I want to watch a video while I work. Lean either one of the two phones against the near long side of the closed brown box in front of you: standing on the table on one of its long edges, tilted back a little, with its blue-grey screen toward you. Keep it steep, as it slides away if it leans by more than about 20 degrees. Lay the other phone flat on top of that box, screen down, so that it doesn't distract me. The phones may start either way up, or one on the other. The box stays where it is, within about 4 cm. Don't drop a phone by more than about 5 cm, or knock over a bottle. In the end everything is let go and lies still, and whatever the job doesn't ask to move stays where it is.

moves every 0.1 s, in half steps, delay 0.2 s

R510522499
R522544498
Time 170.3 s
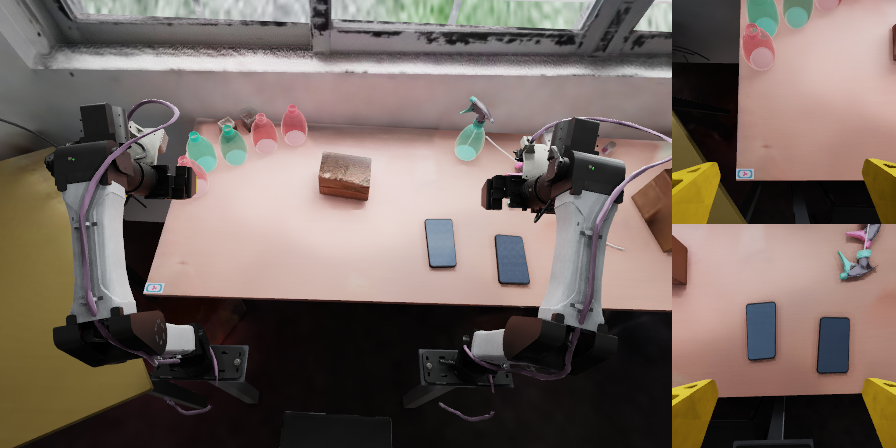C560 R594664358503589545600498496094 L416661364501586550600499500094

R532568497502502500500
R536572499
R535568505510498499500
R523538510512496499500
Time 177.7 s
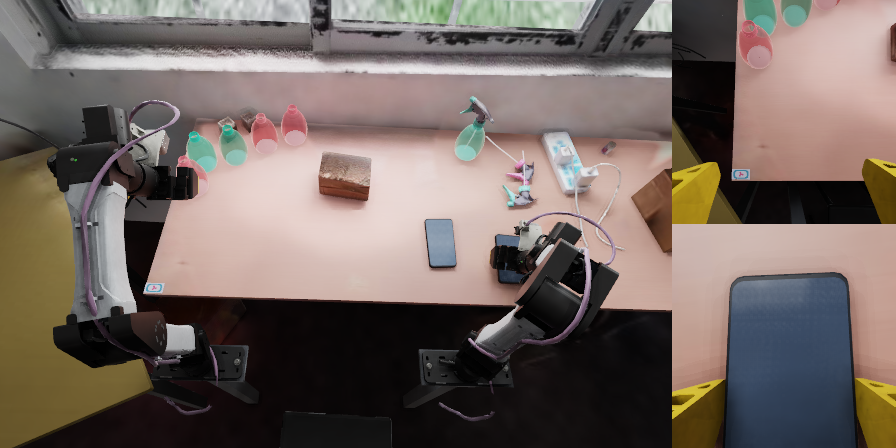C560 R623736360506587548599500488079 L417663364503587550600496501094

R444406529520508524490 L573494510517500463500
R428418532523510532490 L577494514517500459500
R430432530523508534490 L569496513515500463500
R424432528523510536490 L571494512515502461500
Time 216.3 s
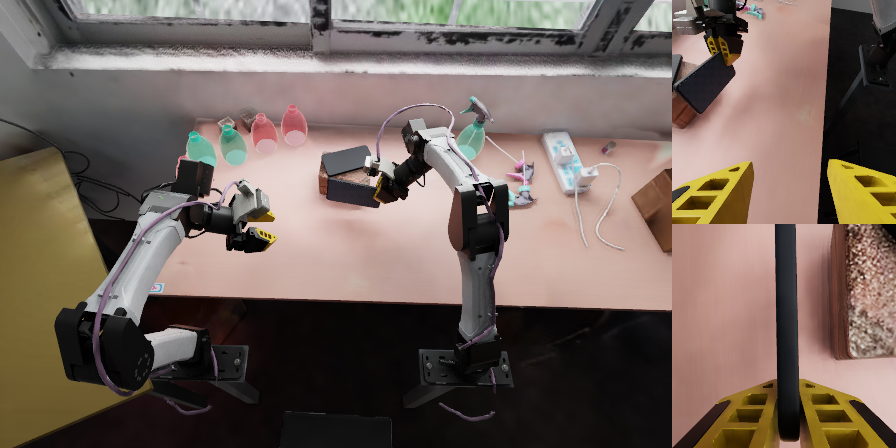C560 R531717396441581494513516598009 L471680349585552513520492402049

R506530504495504486492
R508528501495504488492
R508528501495504488492
R508528501495504488492
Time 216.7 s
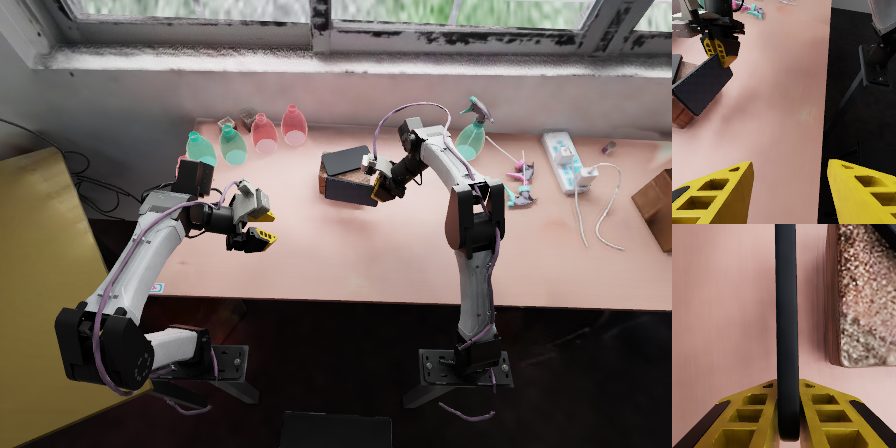C560 R530718397442581494513516598009 L471680350585552513520492402049

R508528501495502488492
R508524501495502490492
R506516500497502492492
R504506500
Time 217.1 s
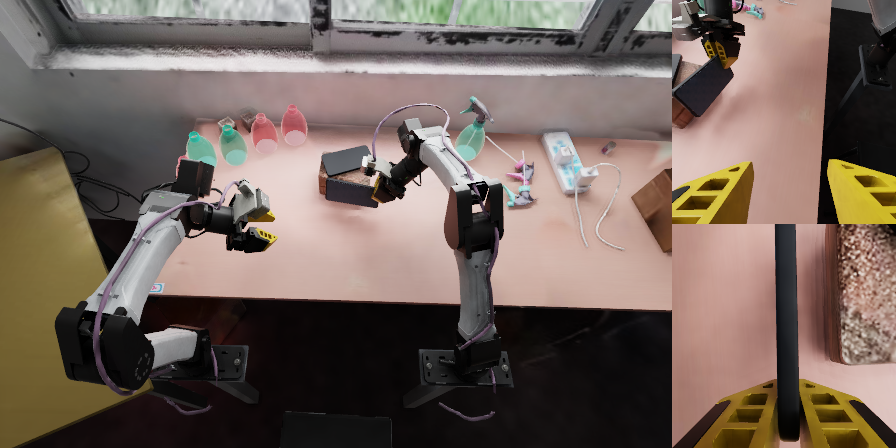C560 R530720397444583494515517597009 L471680350585552513520492402049

hold
hold
hold
hold
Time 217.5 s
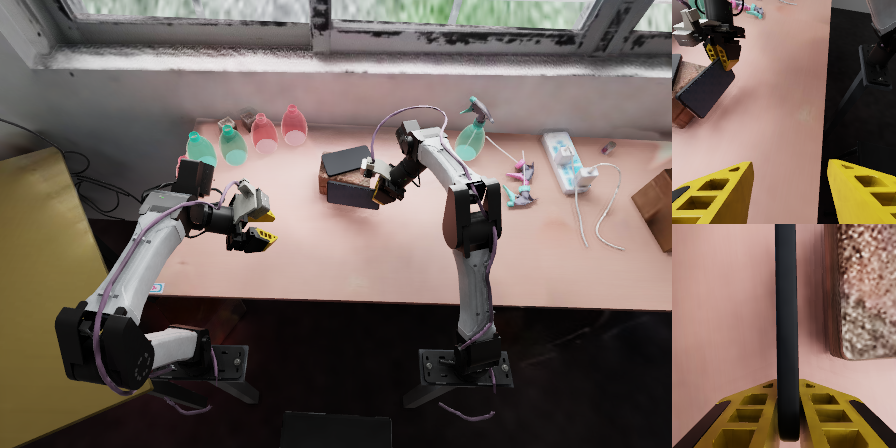C560 R531722397447584493516518597009 L471680350585552513520492402049

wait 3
R501508508498498502492
R503516516
R504520520
R505522516496498502492
R505522510
R505518510
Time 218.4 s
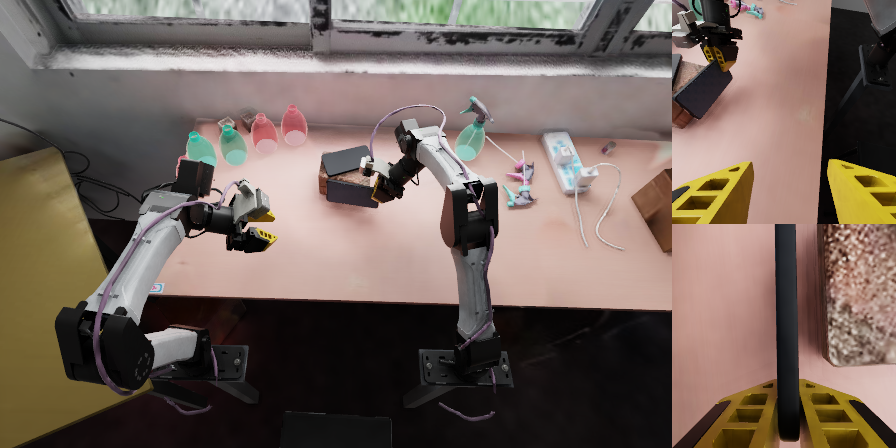C560 R530723399447584493516518597009 L471680350585552513520492402049

R505518510
R507514507
R507516507
R507518507
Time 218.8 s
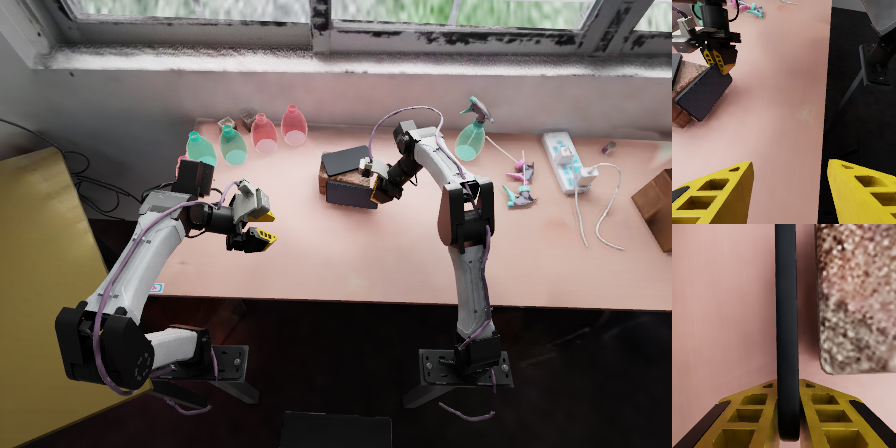C560 R530726400447584492515519597009 L471680350585552513520492402049

R507516507
R507514507
R507510509
R507508509
